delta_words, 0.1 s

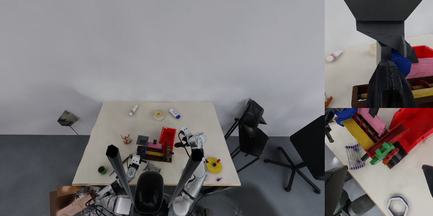R 118 798 390, -59 78 21, 68 35 64, 82. L -134 893 390, 32 -10 94, 95 10 -31, 0. Camera 1061, 1 76 65, 100 -1 0

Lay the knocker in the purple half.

R right 0 tipaway 0 L right 0 tipaway 0
